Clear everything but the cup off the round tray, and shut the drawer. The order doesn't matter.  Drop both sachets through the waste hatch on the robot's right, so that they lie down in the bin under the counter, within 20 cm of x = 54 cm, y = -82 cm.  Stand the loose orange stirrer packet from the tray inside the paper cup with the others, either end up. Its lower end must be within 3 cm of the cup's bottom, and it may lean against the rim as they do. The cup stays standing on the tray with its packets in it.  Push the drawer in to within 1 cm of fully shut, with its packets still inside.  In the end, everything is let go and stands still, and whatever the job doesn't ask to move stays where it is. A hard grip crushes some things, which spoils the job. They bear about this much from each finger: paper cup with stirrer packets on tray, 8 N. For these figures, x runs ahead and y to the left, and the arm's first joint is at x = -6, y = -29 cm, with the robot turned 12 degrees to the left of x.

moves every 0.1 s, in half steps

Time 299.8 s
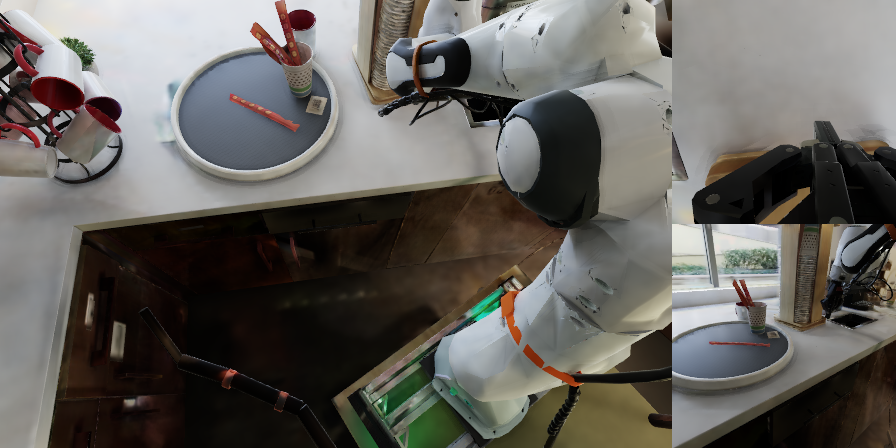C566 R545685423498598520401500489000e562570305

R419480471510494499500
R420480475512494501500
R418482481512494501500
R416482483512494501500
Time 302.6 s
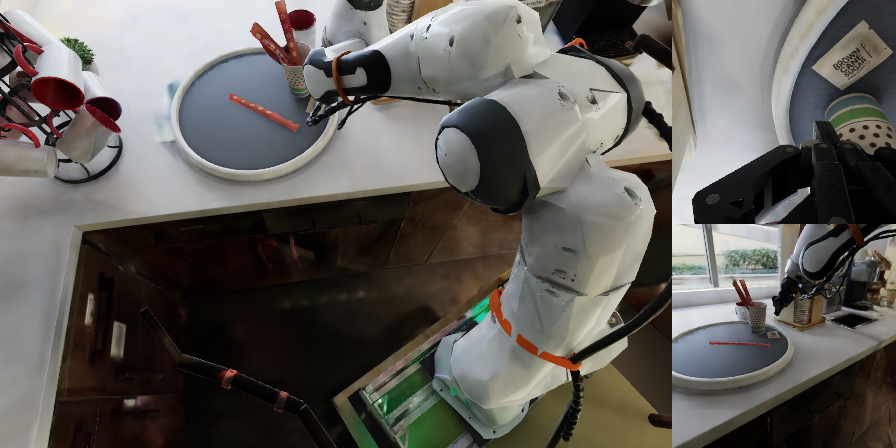C566 R488679439477589539410496456000e550580317

R494498521
R494498519
R493498517
R493498515
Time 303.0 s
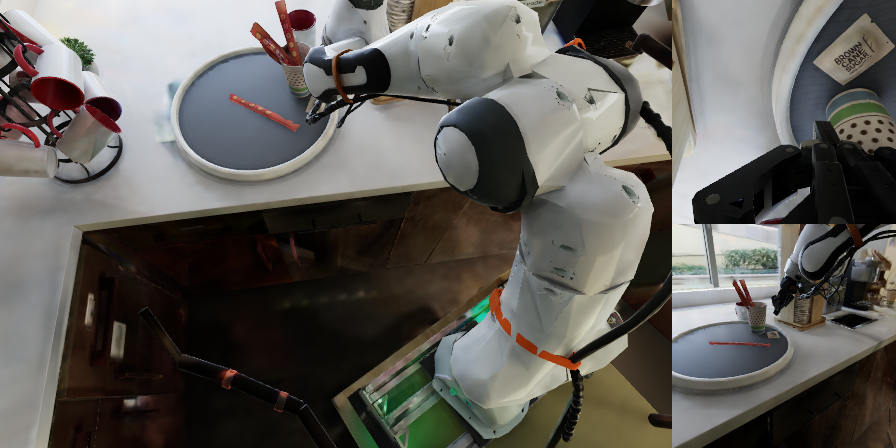C566 R487679441476589539410496456000e550580317

R495500510
R497500506
hold
hold
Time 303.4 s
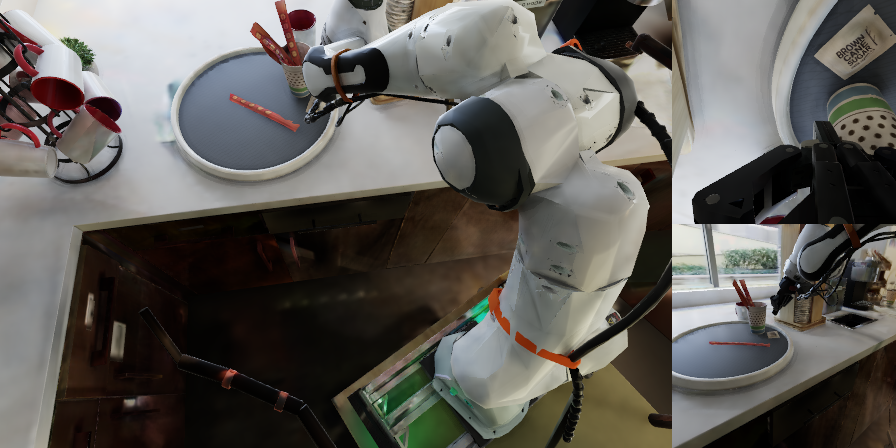C566 R487679442476588540411495456000e549581318

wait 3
R498528500502498498500
R494558504
R494572504502496498500
R492584505
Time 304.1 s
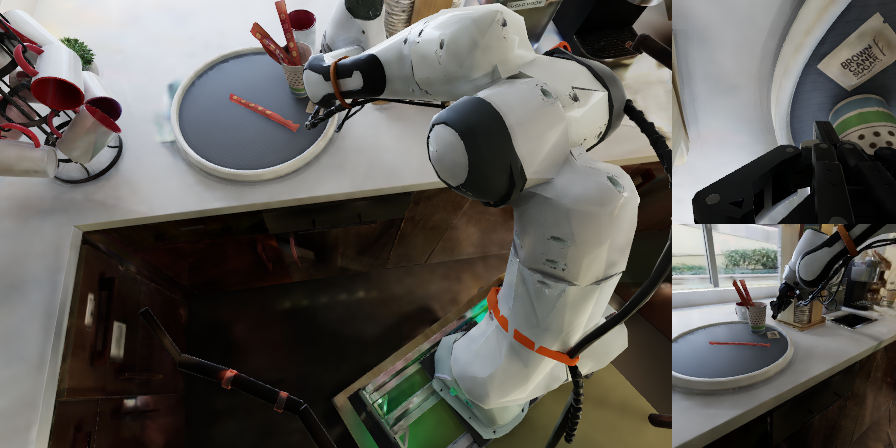C566 R486686443475588540411496455000e548584321

R490582505
R490562505
R490542505
R490520505
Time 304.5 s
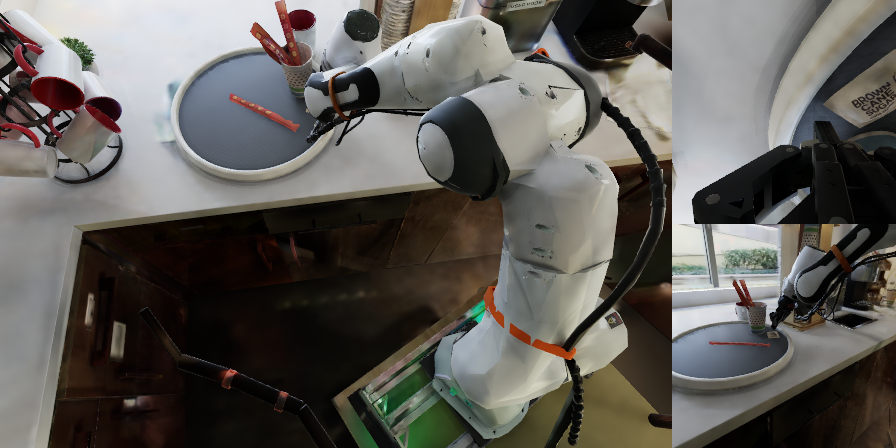C566 R486696443475588540411495454000e547588324

R492508503
R487502491
R484500477
R479500466
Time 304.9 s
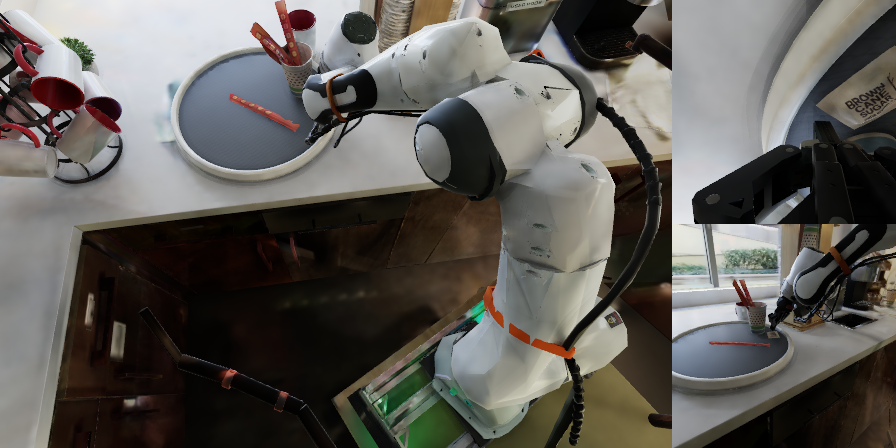C566 R484696442474588540412495453000e546589325

R480502457
R484500451
R490498447
R495494444499504494500
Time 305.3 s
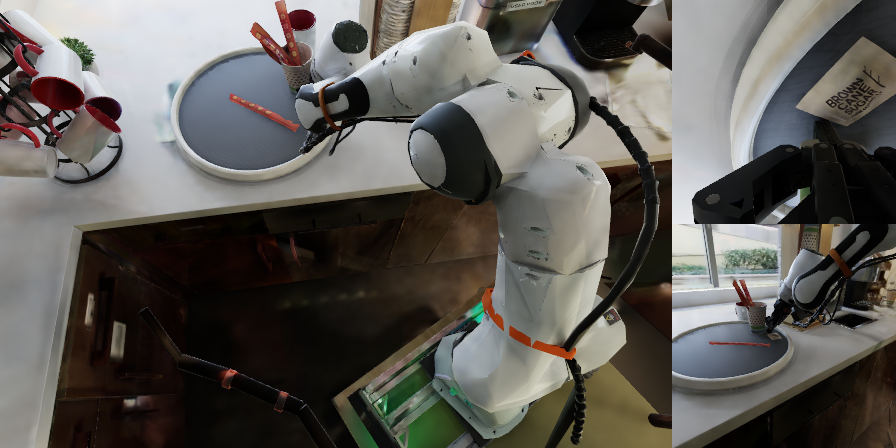C566 R478697438473588540412495452000e544588323

R497492440499504494500
R499492438499504494500
R499492438501504494500
R506492451501502494500
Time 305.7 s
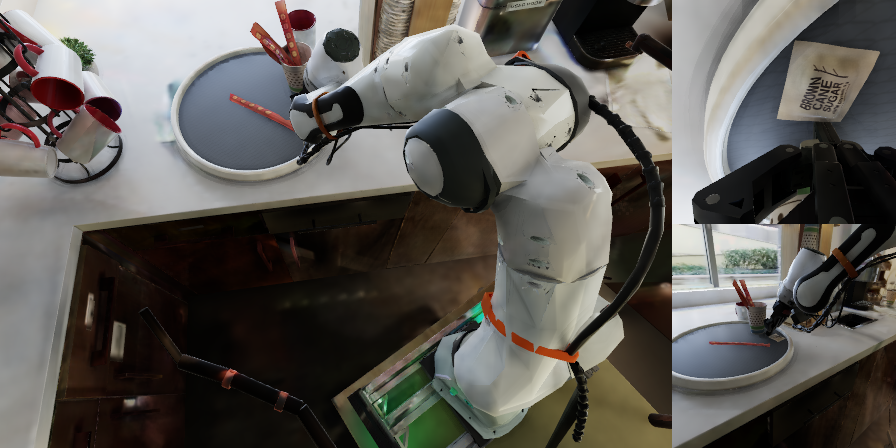C566 R475697432473588540412495453000e542586320

R513490463
R522464470500504496500
R526438476500506496500
R526430474496518494540
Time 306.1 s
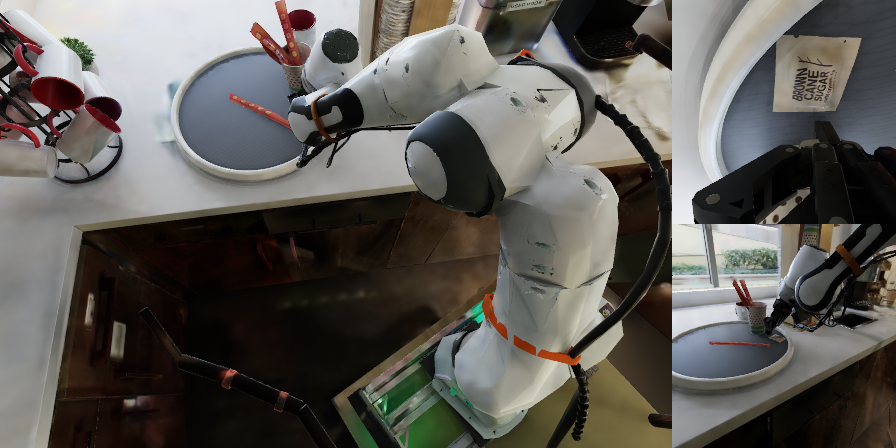C566 R474694431473587541412494453001e542584318

R526434470489530491540
R523450468485538489540
R518464470483544489540
R516474479483546489540
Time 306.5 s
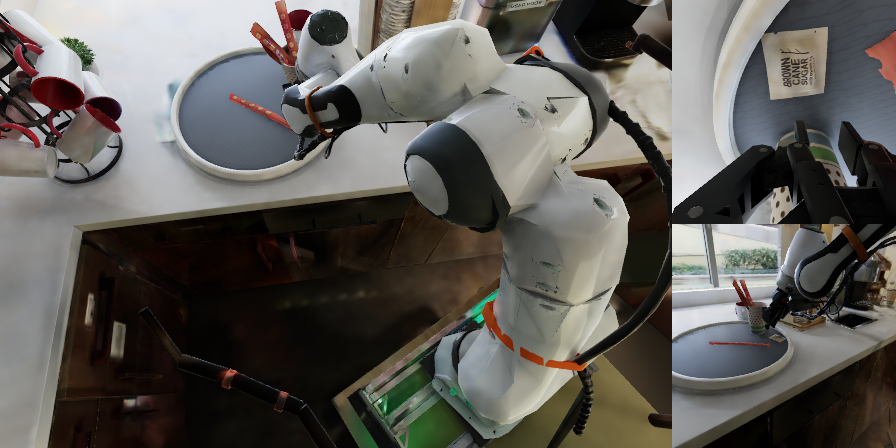C566 R475687428481590538405493469032e540580312

R519478486483548489534
R521480490483550489525
R520480494485550489517
R518480498485550487508
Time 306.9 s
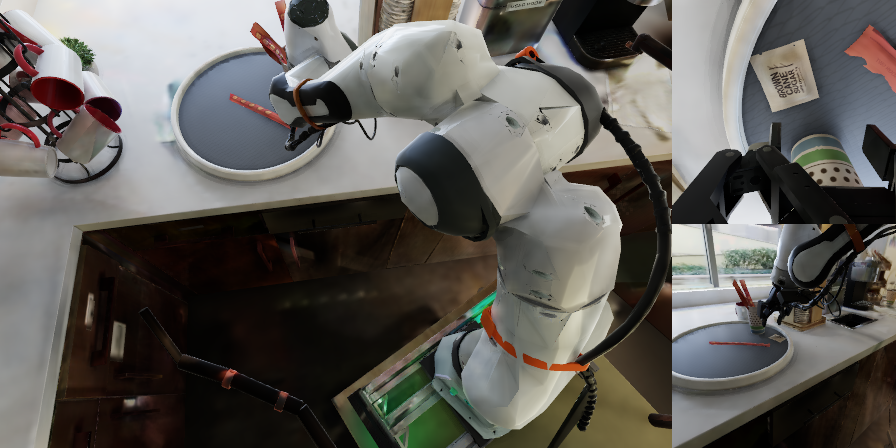C566 R476684425490594532401493492062e538580310

R516482501485550487500
R516486505487550487500
R515486507487550487500
R515492507491538489500
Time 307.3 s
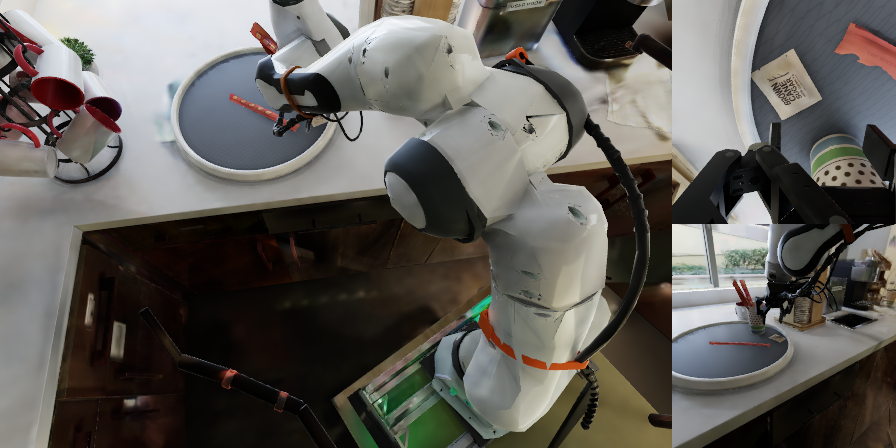C566 R476682424499597525401496514062e535582311

R513494509495524490500
R513498507499514492500
R514498503499510492500
R514498501499510492500
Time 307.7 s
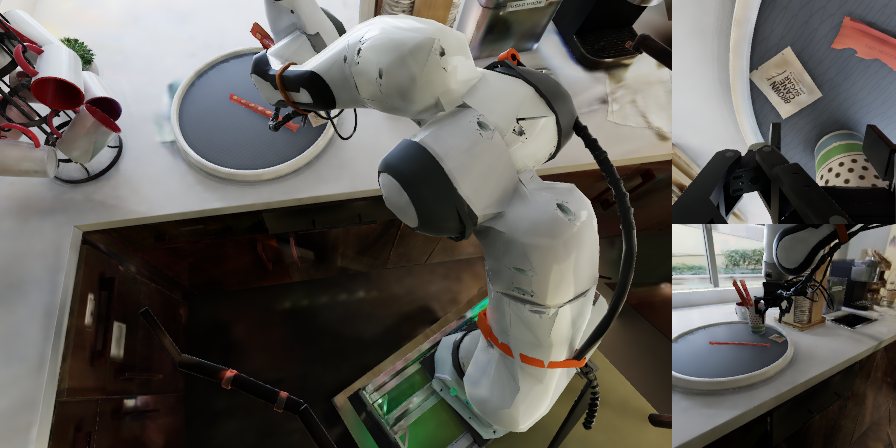C566 R476682425501597524402497519062e534584312

R514496499499510492500
R510494501501506494500
R506496501502504496500
R506498501
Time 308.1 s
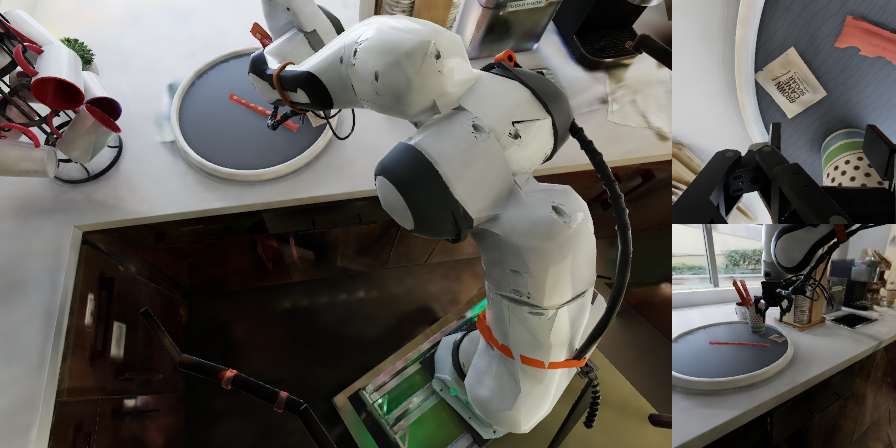C566 R477682425504597523403499522062e533584311

R506500501
R504502502
hold
hold
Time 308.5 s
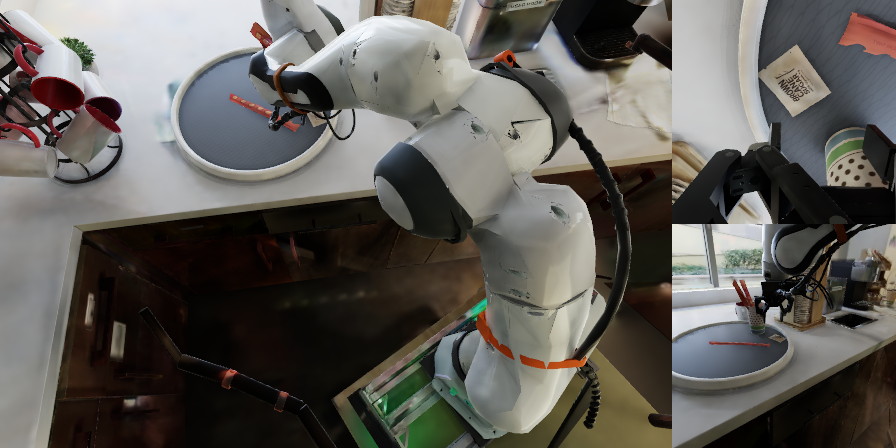C566 R478682425505597524403500523062e533584311

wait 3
R500500502500488500500
R500500502500478500500
R502502504500462500500
R502502506500452502500
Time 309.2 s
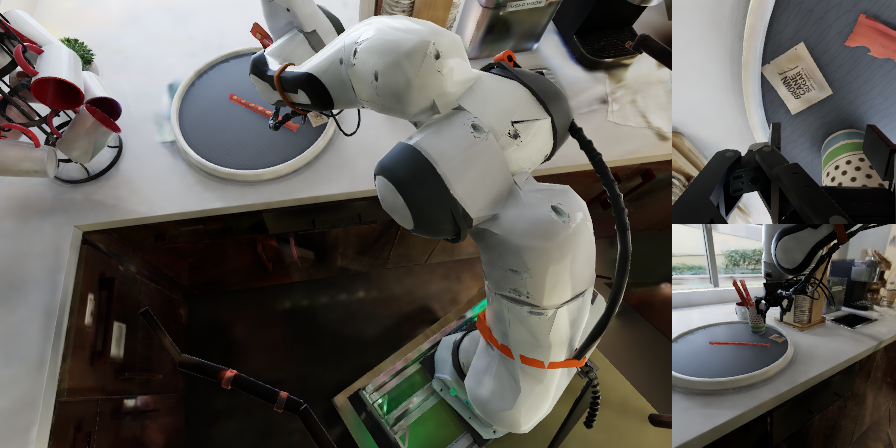C566 R478682426505597524401502513062e533584312

R502504506500446504500
R504504502498444504500
R504504498499442506500
R501500494499442508500
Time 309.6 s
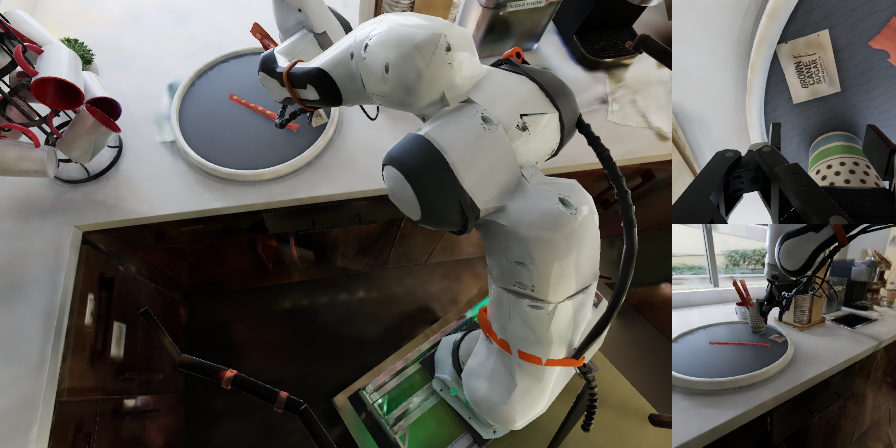C566 R479683429500597524401504486062e536584314

R499500490499442508500
R497500488497444508500
R495524488499458510500
R491544491499470510500
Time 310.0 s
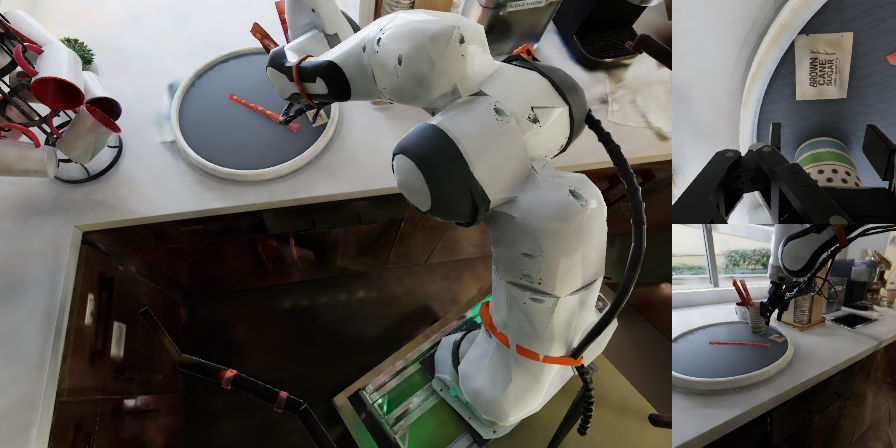C566 R480686430495597523407504463062e538584316

R491542489499482510500
R489548493499490508500
R488546497499494508500
R486544499501494510500
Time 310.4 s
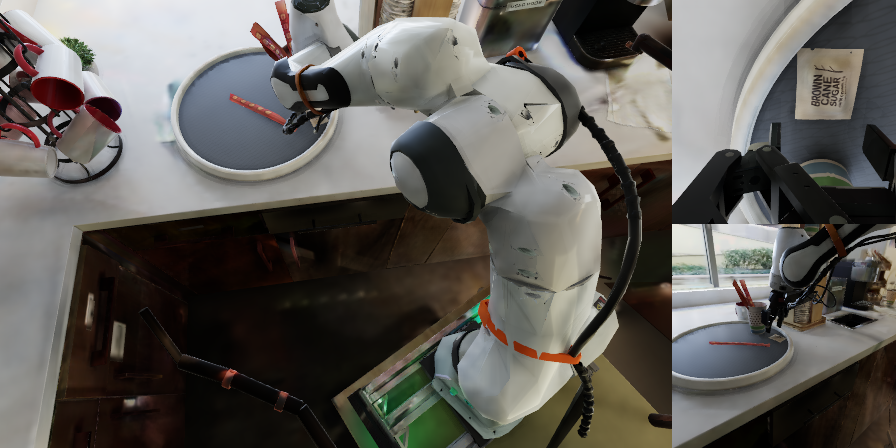C566 R480693429494597522409503459062e538586318

R486538501501496510500
R488532501501496510500
R490526501501496510500
R490516501501496510500
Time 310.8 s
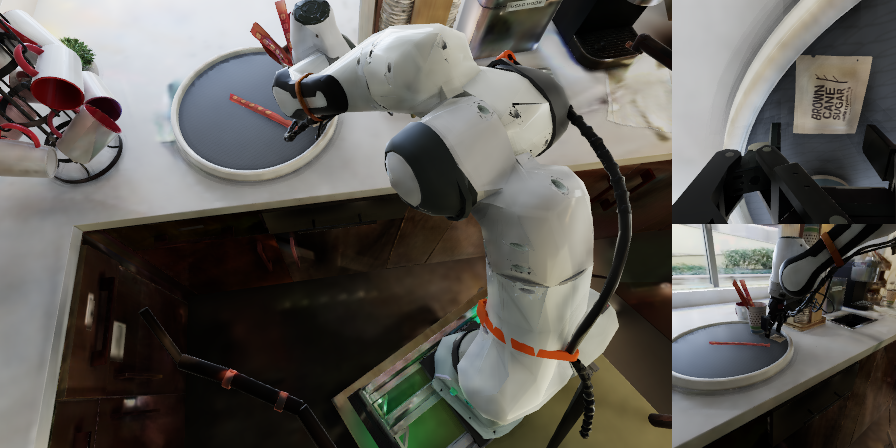C566 R479698429493597522409503458062e537588319

R492514497499496508500
R494512495499498508500
R493512493499498510500
R495512490501498510500
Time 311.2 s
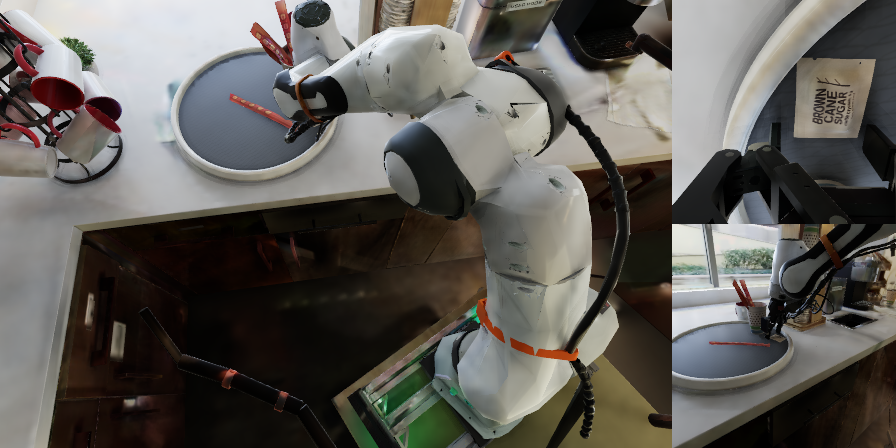C566 R479699430493597522409503458062e537589320

R497512486501496508500
R497512486499496508500
R499512484499496508500
R499512484499498508472
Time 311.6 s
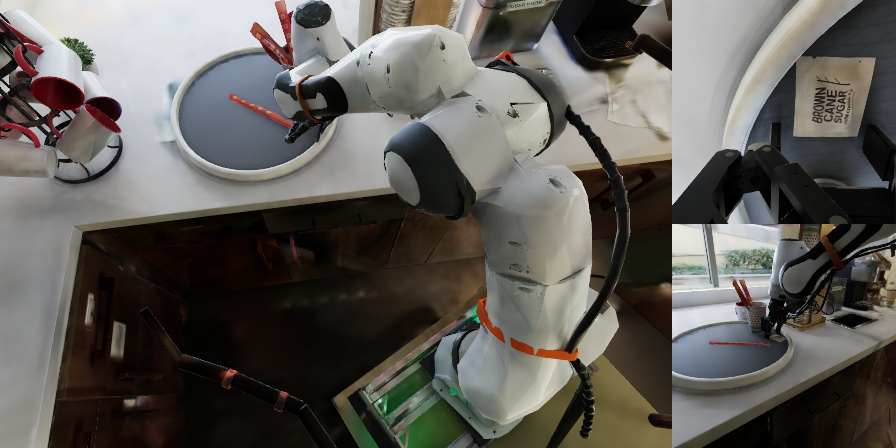C566 R479699430493597523409503458060e537589320

R499512484499498508472
R501514484497498506475
R506516481496498504484
R509518483496498504487
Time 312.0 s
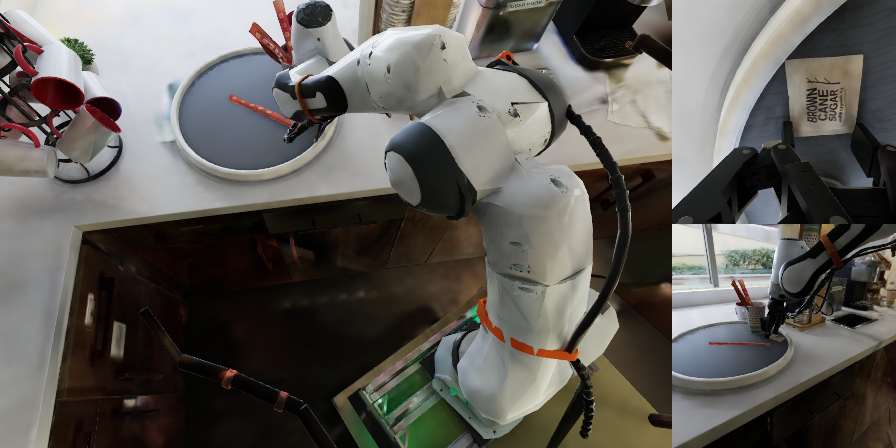C566 R478698430490597523409501458046e537589320

R509516483496498502488
R509516483496498502488
R509516483
R509516483
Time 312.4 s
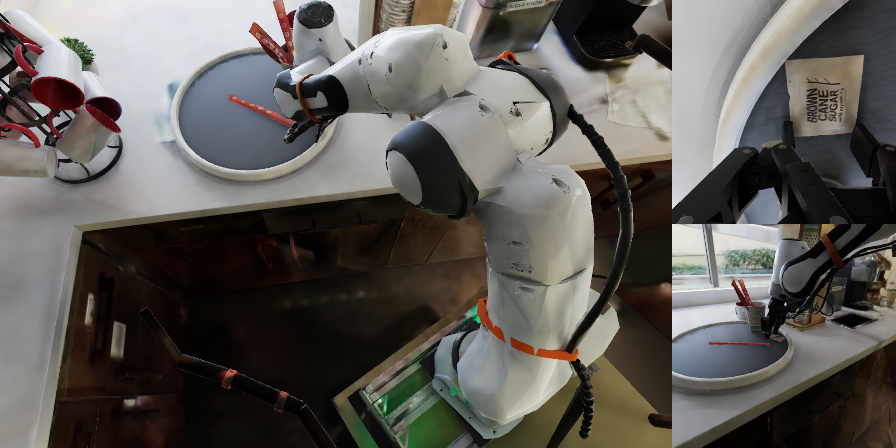C566 R478698430490597523410501457045e537588320

R509516483
R509516483
R509516483
R509516483
R509516483
R509516483
R509516483
R509516483
R509516483
R509516483
R509516483
R509516483
R509516483
R509516483
R509516483
R510486479
R514456477
R530428469496502500490
R541404464496506498490
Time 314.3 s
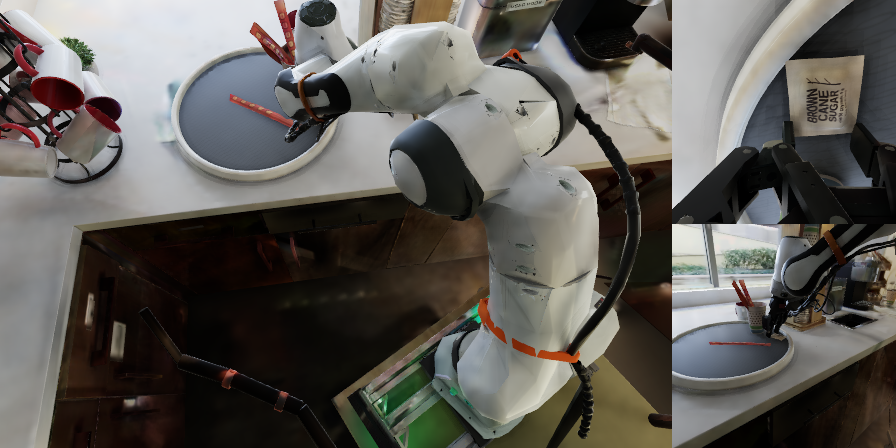C566 R479696429490597523409500458045e539586318

R567410458494512499490
R585426455494516497490
R594446454494520497490
R599464458494522497490
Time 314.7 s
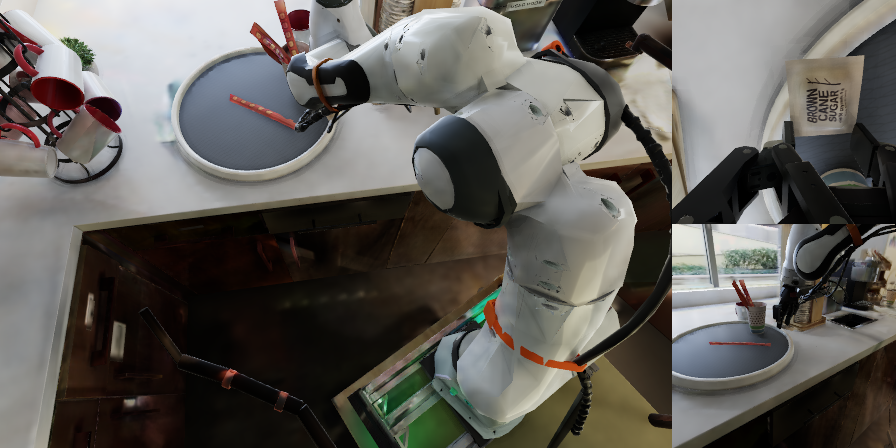C566 R490687425493598521407501463045e544579313

R599470460494522497490
R597472464494522497490
R598472470496522496490
R596470474496520496490
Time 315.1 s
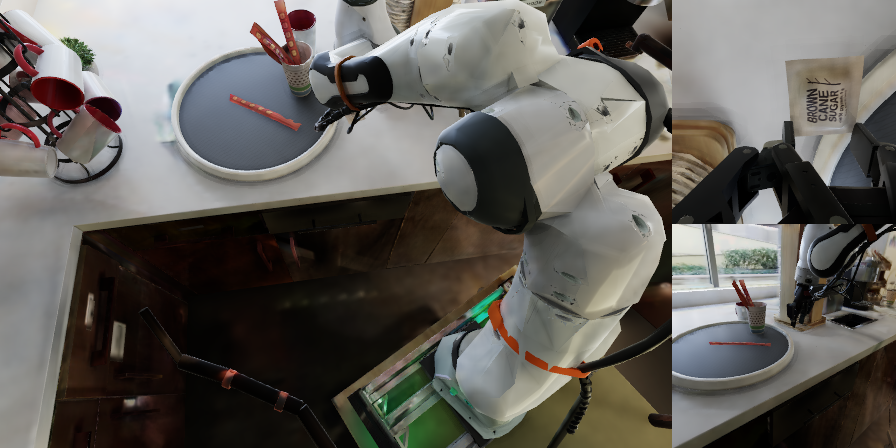C566 R505687421496598518404501473045e548575309

R594470478496520496490
R597470484496518496490
R597472488498518496490
R596472492498516496490
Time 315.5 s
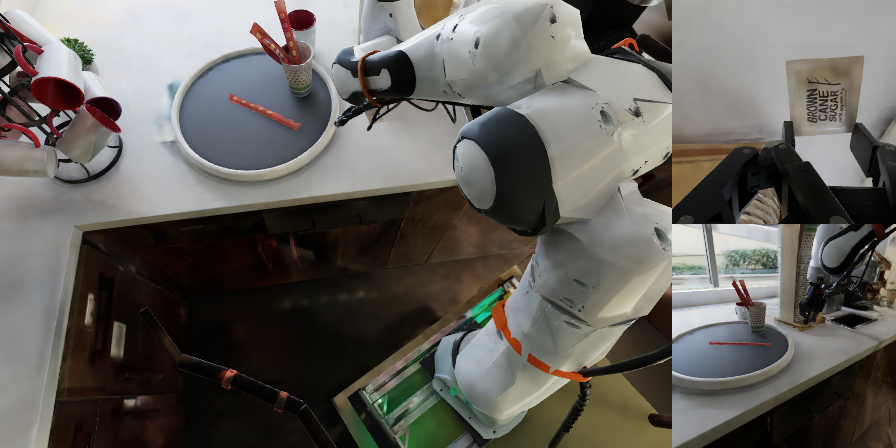C566 R520687420499599516402502481045e553572307

R596474496498516496490
R596474500498514496490
R593476504498512496490
R593476510498510496490
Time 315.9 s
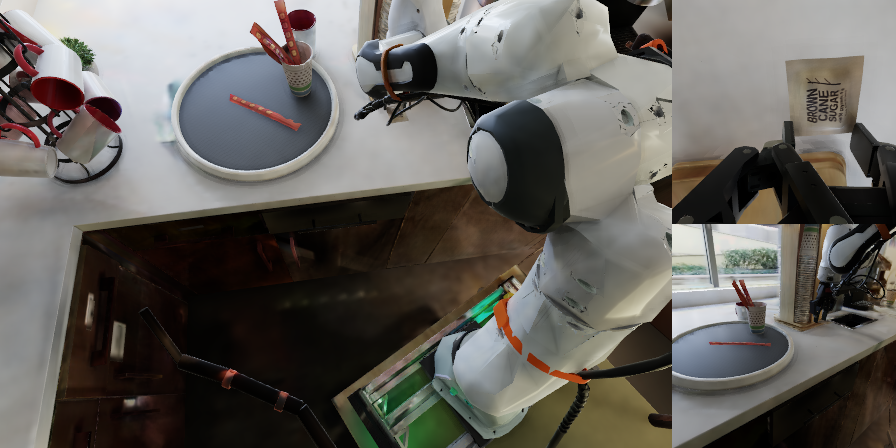C566 R534687421502599514401503489045e556571307

R594478514498508496490
R590478517498508496490
R588478523498506496490
R587480529500506498490
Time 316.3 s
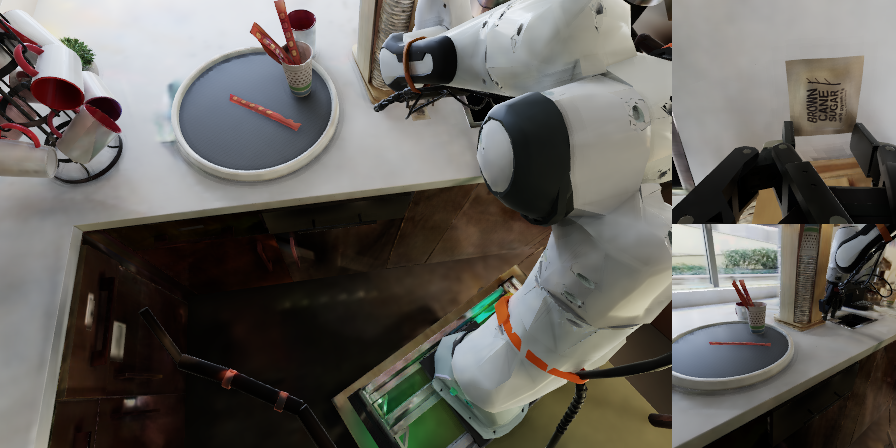C566 R549687423504599512400505494045e559571307

R585482535500506498490
R584484541
R582488547498506498490
R579490552
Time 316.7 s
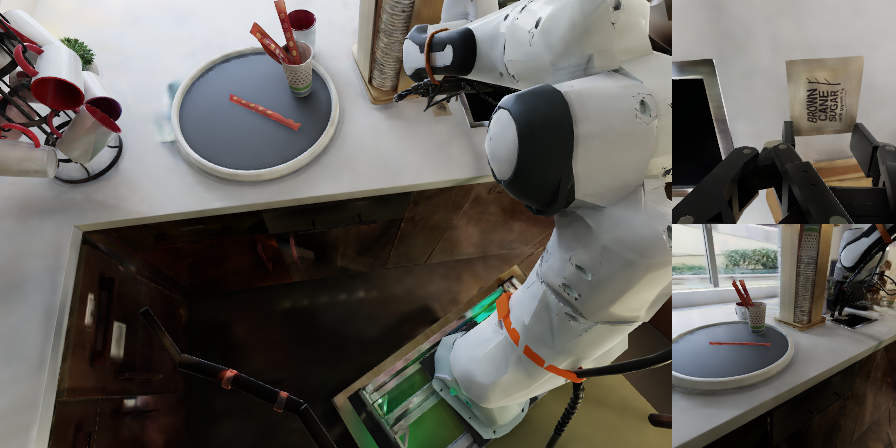C566 R563686426506599512400507497045e562572309

R579492556498506500490
R581492557
R581492555498504500490
R581492555498504500490
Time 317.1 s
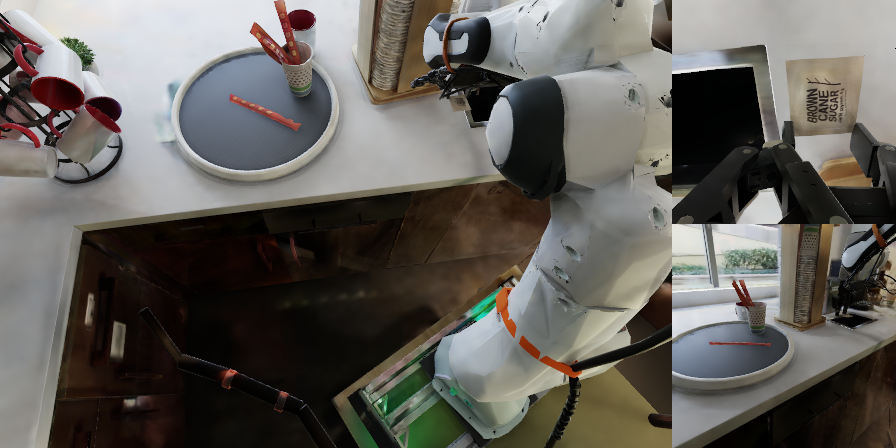C566 R577687431507599511400507500045e564575314

R581492557498506500490
R579492558
R581492559498506498490
R583492559
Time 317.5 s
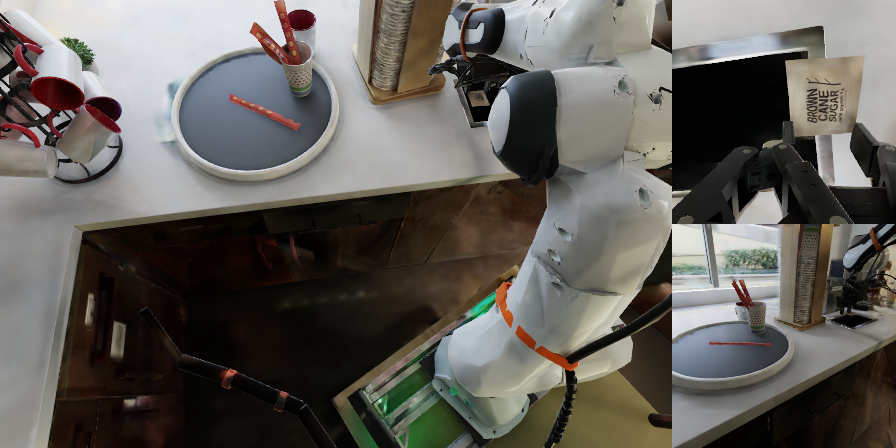C566 R590688436508599509400508503045e567579320

R581492559498504498490
R581492559498504500490
R583492561500506500490
R583492561
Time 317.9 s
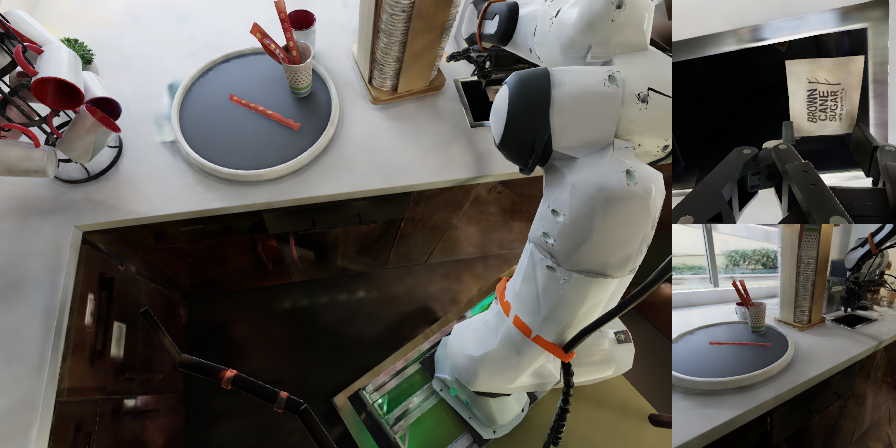C566 R603689441509599508401508506045e571584325

R585492561500504498490
R585492561498504498490
R583492561498504498490
R582492563500504500490
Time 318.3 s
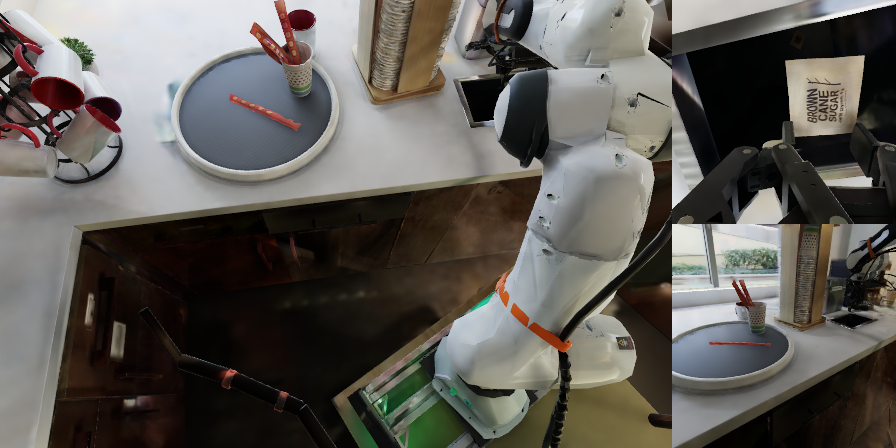C566 R617690446510599507401509509045e575591331

R577492562500504500490
R569492556
R557492553500502500490
R534490545
